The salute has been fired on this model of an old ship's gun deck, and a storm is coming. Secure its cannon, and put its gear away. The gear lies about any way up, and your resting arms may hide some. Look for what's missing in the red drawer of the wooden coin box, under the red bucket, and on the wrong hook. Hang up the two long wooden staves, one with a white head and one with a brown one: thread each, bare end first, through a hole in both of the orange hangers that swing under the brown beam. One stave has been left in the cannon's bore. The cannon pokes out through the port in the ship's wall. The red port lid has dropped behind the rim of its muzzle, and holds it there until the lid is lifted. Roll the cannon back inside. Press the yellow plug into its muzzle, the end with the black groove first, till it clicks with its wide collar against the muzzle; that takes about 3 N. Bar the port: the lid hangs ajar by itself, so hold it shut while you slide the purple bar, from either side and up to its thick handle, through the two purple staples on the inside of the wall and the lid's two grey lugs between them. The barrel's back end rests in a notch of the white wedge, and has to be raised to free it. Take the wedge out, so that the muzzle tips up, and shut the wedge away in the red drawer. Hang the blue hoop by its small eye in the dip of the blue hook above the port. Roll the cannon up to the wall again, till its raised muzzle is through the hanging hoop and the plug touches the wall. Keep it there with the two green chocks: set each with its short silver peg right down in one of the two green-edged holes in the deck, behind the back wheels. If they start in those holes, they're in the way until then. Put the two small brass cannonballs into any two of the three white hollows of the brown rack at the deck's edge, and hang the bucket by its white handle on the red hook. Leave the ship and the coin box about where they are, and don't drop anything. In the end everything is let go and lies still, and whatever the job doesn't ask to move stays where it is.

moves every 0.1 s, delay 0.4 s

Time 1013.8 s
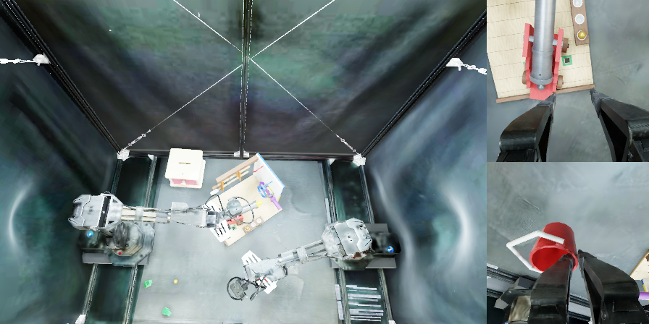C564 R525787277526596512438507578004 L483776314532593515548498412037

R500499506502486494496 L472512477500502501500
R499499506502486494496 L473514477500502502500
R499499507502486494496 L473515477
R499499507501487495496 L473517476501502502500
R500501504501491496496 L483511486
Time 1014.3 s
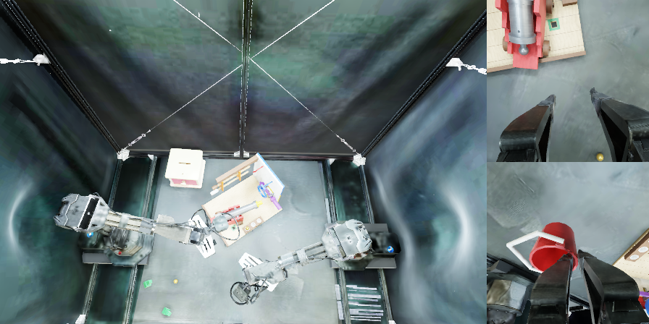C564 R524784279527595519424508565004 L471780303531594514546498411037

R499501505501491496496 L483511486501502501500
R499500506502490495496 L479514485500501501500
R498500507502488495496 L474517478
R499502505502491496496 L483511485
R499502506502490495496 L483512485501502501500
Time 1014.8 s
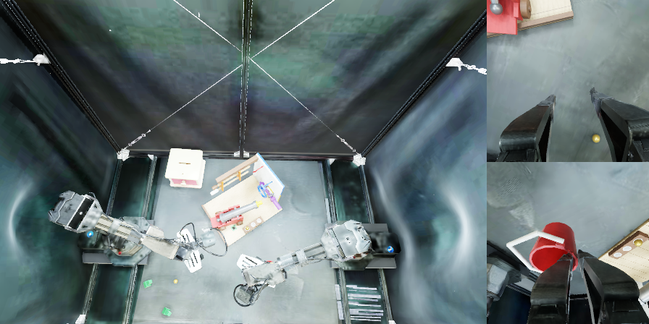C564 R524782281527593525414512550004 L460786292529595513543499410037

R498500509502488494496 L480514483501502502500
R497499511502486493496 L474518478501503502500
R498501508501491495496 L483513486
R498502508501492495496 L483513486501502502500
R498502510501492495496 L480515484
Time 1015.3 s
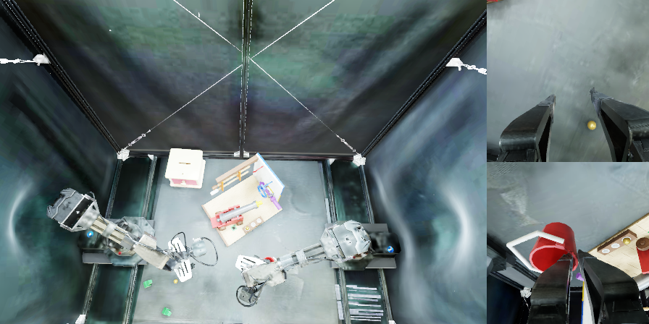C564 R522779284526591531408514536004 L450792283528595511541499409037

R497501512502490495496 L474519478501502503500
R498503510502494496496 L482514486501502502500
R498502511502494496496 L482515486502502502500
R497502512502493495496 L479517484
R496501514502491494496 L473520478502503502500
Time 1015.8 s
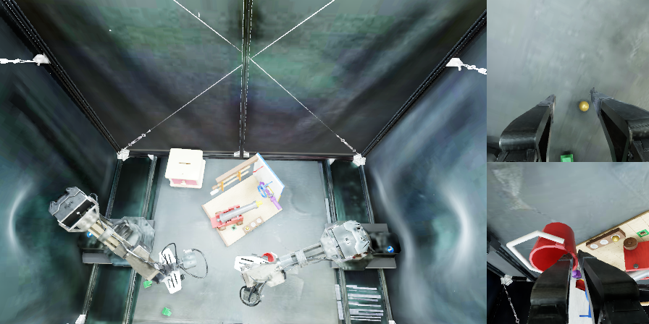C564 R521777287525590535404518522004 L441798273527596509538498408037

R498503511501495495496 L482514486501503502500
R497502515502494495496 L493508497
R494501519502491494496 L500505504
R493500523502489493496 L500504505
R493500523502489492496 L501504505
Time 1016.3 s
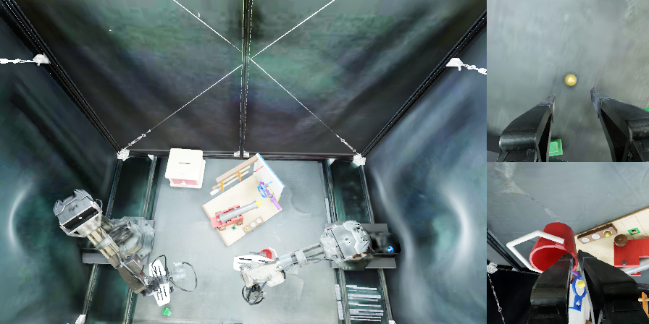C564 R520776290524589539403521513004 L432803265525596508535498406037

R490498531503486491496 L501503505
R487496538504483489496 L501502504
R490499531503488491496 L501501503
R492498534503489490496 L501501502
R493496538504487487496
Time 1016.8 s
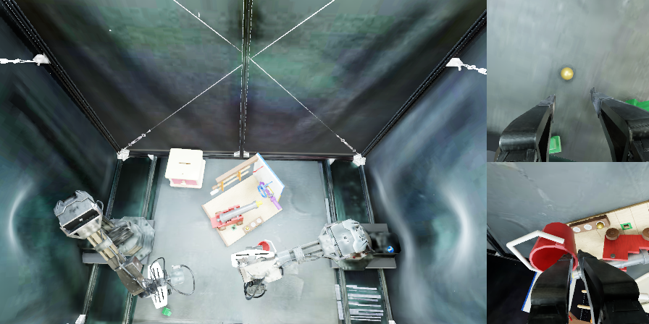C564 R516773297522586545404528494004 L431804264525597508534499406037

R494498533504490489496
R495497536504491488496
R495495539503489486496
R497497533503491488496
R498496536503492487496
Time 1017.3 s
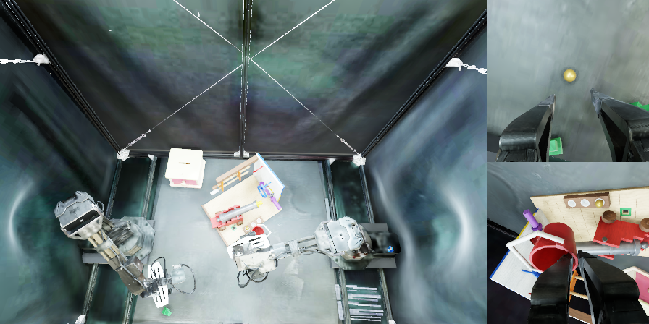C564 R512770311522582553411540476004 L431805265524597509535500406037

R498495539503489484496
R499497532503492486496
R501495535503493486496
R501494538502491483496
R502496532502493486496
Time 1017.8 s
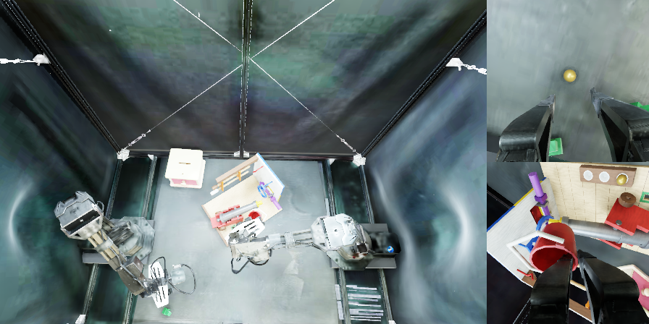C564 R510766322525577559423553464004 L432805265524597509535500406037

R502499536502494485496
R501501538501492482496
R499505541501491480496
R499509542502492481496
R497512538502493483496
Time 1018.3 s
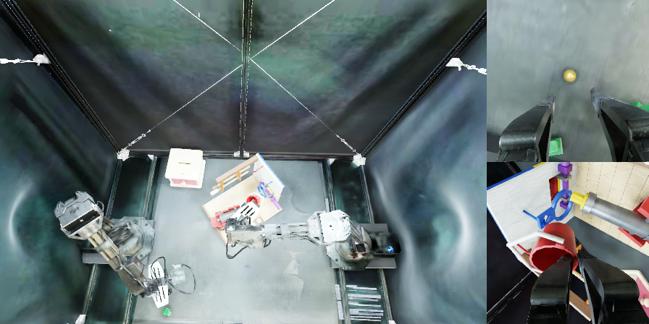C564 R509762336530570565441567455004 L432805265524597509535500406037

R496513532501494485496
R496513527501495487496
R499510519501497491496
R500508517501498492496
R500507516501497492496
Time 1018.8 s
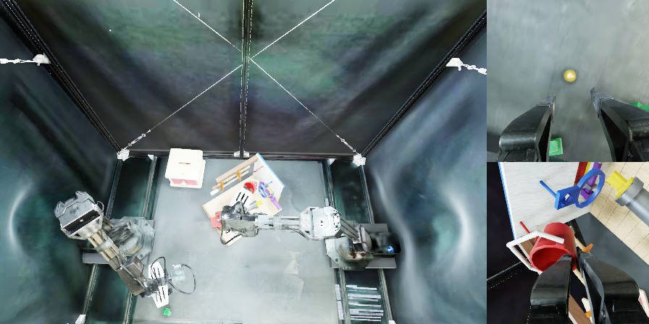C564 R507764351536562570465579449004 L432805265524597509535500406037

R500508516501497492496
R501508516501498493496
R500507515501499494496
R500507515501499493496
R500507514501498493496
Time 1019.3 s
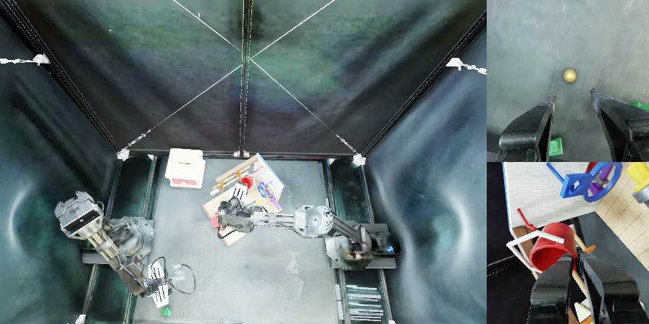C564 R505766355537558572474581448004 L432805265524597509535500406037

R502507512501499494496
R502505510501499495496
R503504508501500496496
R503504507501500497496
R503504507501500497496
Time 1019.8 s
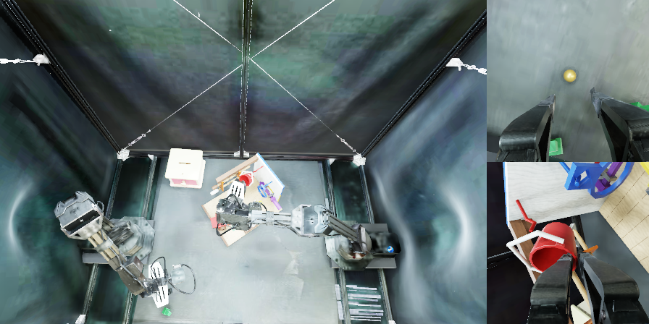C564 R504768359538556573480583447004 L432805265524597509535500406037

R503504507501501497496
R503504506500501497496
R502502503
hold
hold
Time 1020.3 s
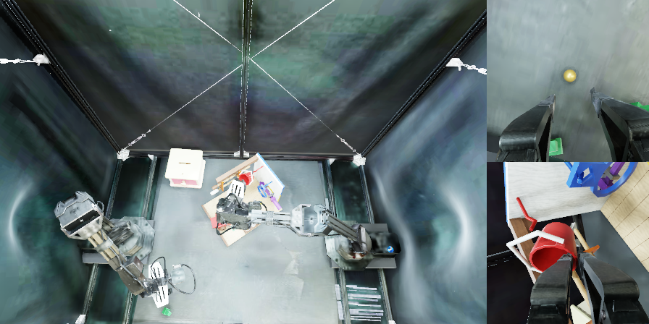C564 R504769360539555574481583448004 L432805265524597509535500406037

hold
hold
R504505504500499500496 L505513502
R508510508499499499496 L511526504
R511512509 L512529505
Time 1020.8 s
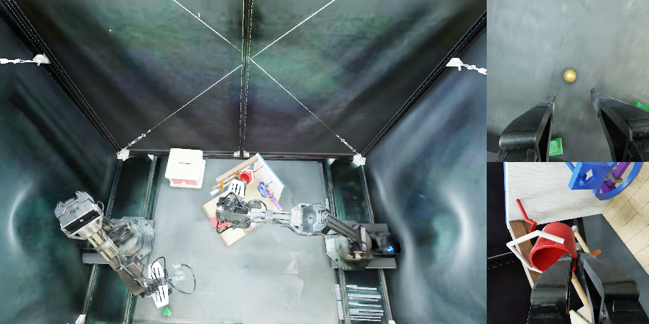C564 R505769361540555574482583448004 L432805265524597509535500406037

R512508508 L510525505
R512505506 L505515502
R511504505 L501507501
R508504503 L499502501
R506503501499500502496
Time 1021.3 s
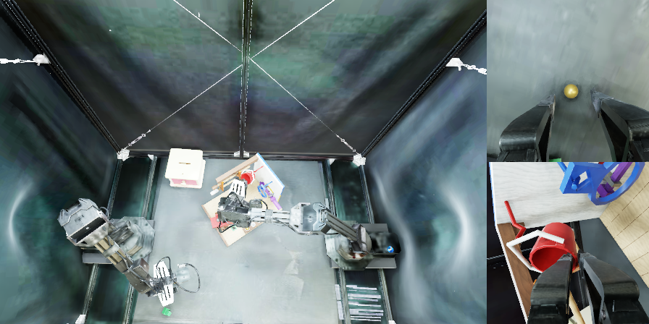C564 R507775363541554574486583447004 L435813266524597509535500406037

R505501500497500504496
R504498500496500505496
R504497501495501507496
R503497501495501508496
R503497500494501508496 L500500500500500500463
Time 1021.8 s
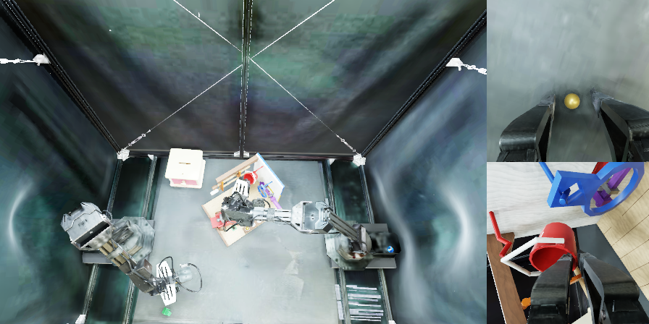C564 R510779364540555573486583446004 L436815266524597509535500406037

R503496501494501508496 L500499499500500500463
R503496501494501508496 L500490500500500500477
R503496501495501507496 L500483499500500500486
R503496500496501506496 L501481498500500499486
R503495500497501505496 L503481496499500499486
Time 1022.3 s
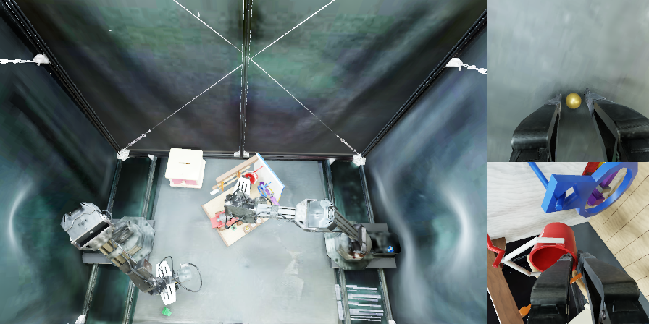C564 R510780365535564568479576439004 L436815267524597509535500406015

R503495500497501505496 L504482493
R503495500498501505496 L504483493
R503495500498501504496 L504485493
R504496500498501504496 L504486493
R504495500498501503496 L504488493
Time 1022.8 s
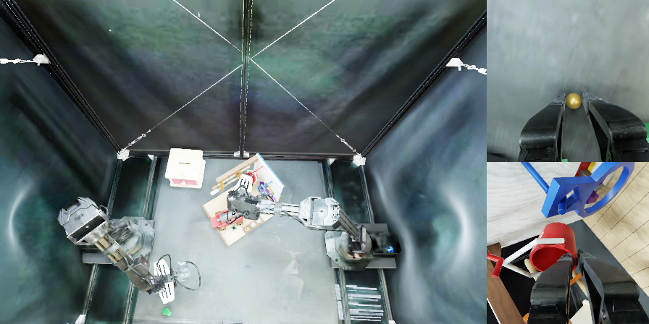C564 R510780365531570564474571435004 L435809268523597511536502407015

R503495500497501505496 L504491493
R503496500495501507496 L504494493
R503497501494501508496 L504495493
R503498501494501507496 L504495493
R503498501494501507496 L503496495
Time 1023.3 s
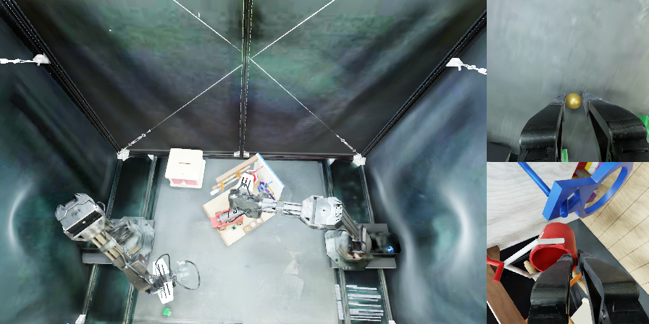C564 R510780365529573562472568433004 L434806268523597511536502407015

R502498500494500507496 L502498497
R503497499496500504496 L501499498
R504496498
R503497497
R502498497
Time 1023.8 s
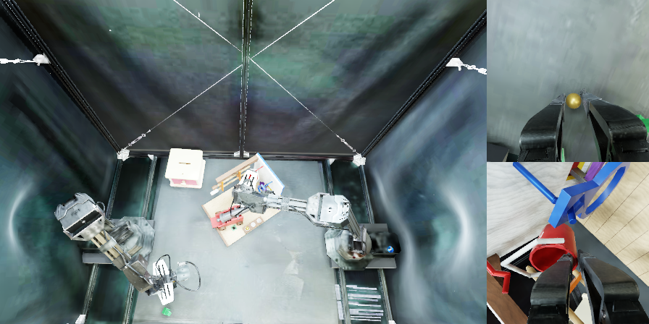C564 R511780366522581555464559428004 L436805267524597510536500407015

R502498498
R502498498
R501498498
R501498498
hold
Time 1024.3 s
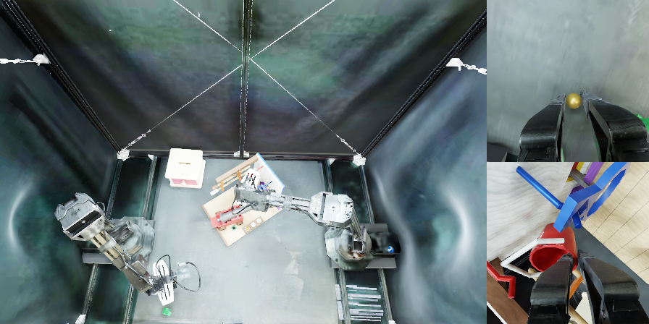C564 R512779366521581554464558427004 L436805267524597509536500407015

hold
hold
hold
hold
R497504497500500499496
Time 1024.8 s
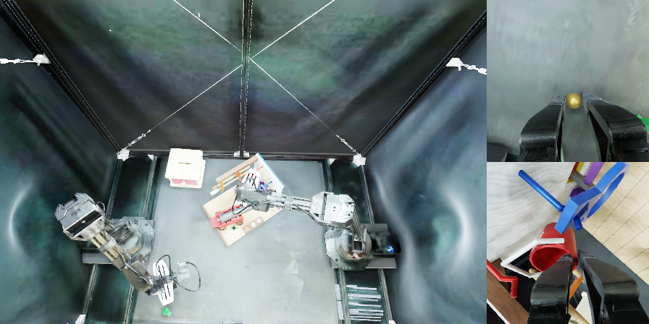C564 R512779365520582554463557427004 L436805267524597509536500407015

R494508495
R489508493502500498496
R484509490503499497496
R481506488505499495496
R481502488506500494496
R485496491507501493496
R488492493507501493496
R494488497507500494496
R498486500506500493496
